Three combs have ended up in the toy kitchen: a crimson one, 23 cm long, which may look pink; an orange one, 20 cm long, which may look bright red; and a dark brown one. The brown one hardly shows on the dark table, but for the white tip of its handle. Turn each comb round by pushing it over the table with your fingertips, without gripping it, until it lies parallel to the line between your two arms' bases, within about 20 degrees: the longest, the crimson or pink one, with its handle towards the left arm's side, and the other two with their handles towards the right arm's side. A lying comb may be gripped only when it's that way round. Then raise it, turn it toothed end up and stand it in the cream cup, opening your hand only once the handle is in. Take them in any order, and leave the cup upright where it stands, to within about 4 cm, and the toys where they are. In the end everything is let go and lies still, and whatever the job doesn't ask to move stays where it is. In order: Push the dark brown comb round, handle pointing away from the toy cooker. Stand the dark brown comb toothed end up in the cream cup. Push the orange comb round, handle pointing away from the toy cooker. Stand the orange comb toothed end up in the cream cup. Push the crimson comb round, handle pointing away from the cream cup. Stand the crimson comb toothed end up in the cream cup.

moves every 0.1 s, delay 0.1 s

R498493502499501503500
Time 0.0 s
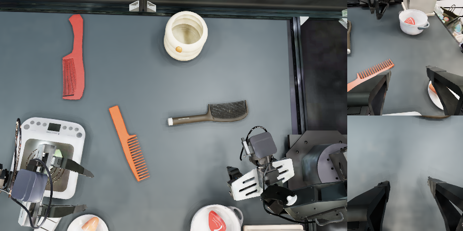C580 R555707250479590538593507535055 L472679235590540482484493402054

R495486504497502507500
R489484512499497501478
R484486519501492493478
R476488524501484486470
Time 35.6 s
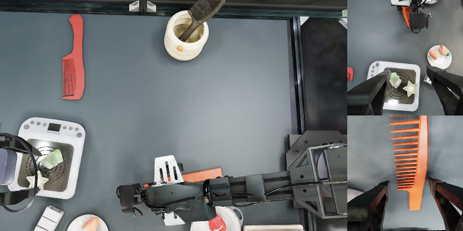C580 R523714236526596505485499599054 L453660245567574496502492400054

R506503503
R506503503500500499460
R505503503500500499460
R504502503501500499460
R504502504501500499461
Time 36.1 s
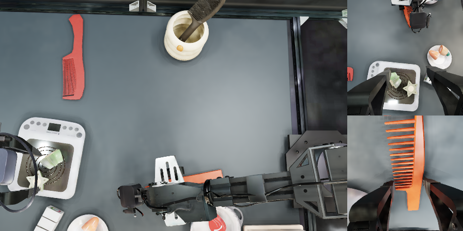C580 R524714236526596504484500599041 L453660245567574496502492400054

R503502504501501499461
R503502504501501499461
R503502504
R504502504
R503502504
R504502504
R503502504
R503502504
R503502503
R504502504
R503502504
R504502504
R504502504
R503502503
R503502504
R504495504
R503489503
R503476509500502503490
R500464513499504507490
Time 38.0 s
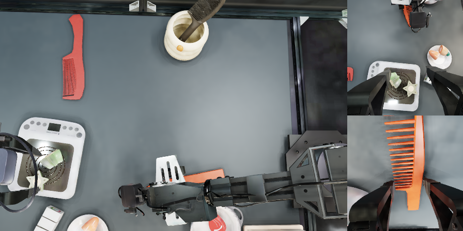C580 R525713236527596505484499599041 L453660245567574496502492400054

R497454529499510512490
R497450545499514513490
R497450558501519514490
R498451564502521514490
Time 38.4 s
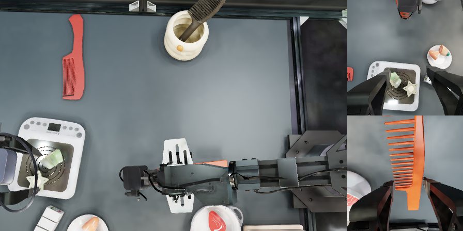C580 R524697248514599501498499600041 L453660245567574496502492400054

R498454566507525514490
R499455566512529513490
R498456568516532513490
R495454569519534514490
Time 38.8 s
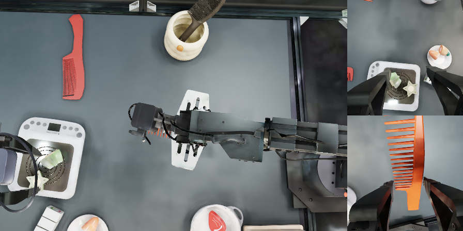C580 R523686268503600508526491596041 L453660245567574496502492400054

R494454572522537515490
R495454573524539515490
R496455574526541516490
R497455574527542517490
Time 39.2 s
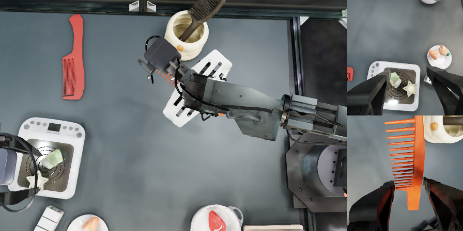C580 R521671295498593537573476564041 L453660245567574496502492400054

R498459573528541518490
R498464572528541519490
R499471571529539519490
R500474570530537520490
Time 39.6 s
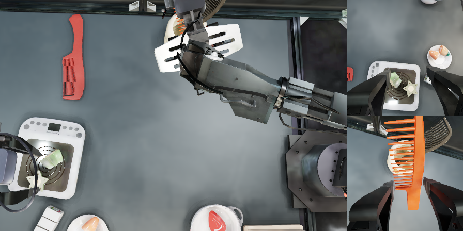C580 R519661316503579562597482519041 L453660245567574496502492400054

R502485562526530515490
R504495555522525511490
R504502539513515505490
R504505527507509501490
